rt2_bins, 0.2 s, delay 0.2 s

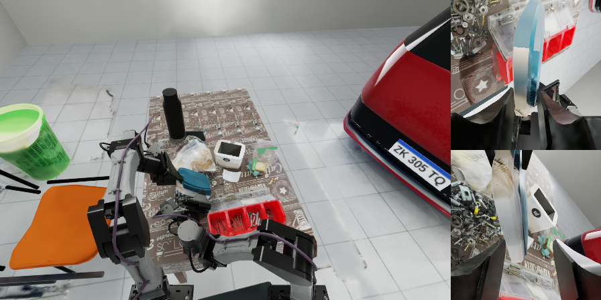R 289 126 182, 98 18 -2, 13 -64 76, 51. L 342 198 210, 30 -64 -71, 18 -69 70, 23. Camera -92 46 867, 66 -3 -75, 0 -100 3

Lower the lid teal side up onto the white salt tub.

0 132 128 127 128 128 128 108 128 128 128 128 128 128 255
